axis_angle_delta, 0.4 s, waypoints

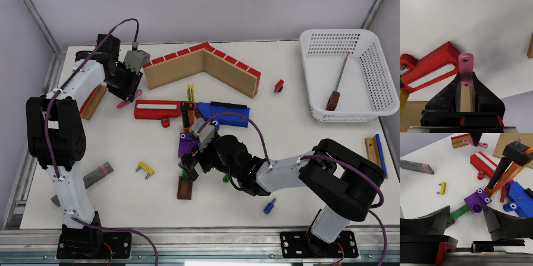R 249 42 70, 55 77 -32, 81 -59 -3, 89. L 453 240 74, 39 -25 -89, 58 81 3, 18. Camera -177 -14 929, 50 3 -87, 0 -100 -3

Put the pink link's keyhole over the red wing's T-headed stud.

right gripper: 8.9
left position: -3.6 -3.8 1.4; rotation: -0.19 -0.02 -0.98 24.6; gripper: 0.0
